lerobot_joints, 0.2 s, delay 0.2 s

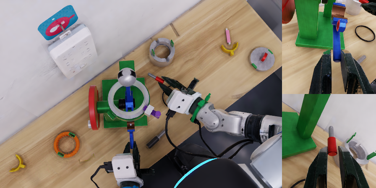R joints -9 -35 43 8 7 -9 -30, 282 -132 84, 94 22 -25, 31 -83 45, 11. L joints 9 34 -36 -21 -26 9 7, 195 38 91, 70 -57 -42, -55 -82 19, 10. Camera 127 59 1050, 17 -12 -98, -60 -80 0
{"right_j1.pos": -8.7, "right_j2.pos": -35.3, "right_j3.pos": 42.7, "right_j4.pos": 7.7, "right_j5.pos": 6.5, "right_j6.pos": -8.7, "right_j7.pos": -30.0, "right_grip.pos": 14, "left_j1.pos": 9.1, "left_j2.pos": 34.3, "left_j3.pos": -35.7, "left_j4.pos": -21.0, "left_j5.pos": -25.5, "left_j6.pos": 8.6, "left_j7.pos": 7.3, "left_grip.pos": 12}

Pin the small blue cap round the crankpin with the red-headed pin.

{"right_j1.pos": -6.8, "right_j2.pos": -39.1, "right_j3.pos": 48.4, "right_j4.pos": 3.7, "right_j5.pos": -13.0, "right_j6.pos": -6.2, "right_j7.pos": -39.3, "right_grip.pos": 0, "left_j1.pos": 9.0, "left_j2.pos": 34.3, "left_j3.pos": -35.8, "left_j4.pos": -20.6, "left_j5.pos": -25.4, "left_j6.pos": 8.1, "left_j7.pos": 7.1, "left_grip.pos": 0}
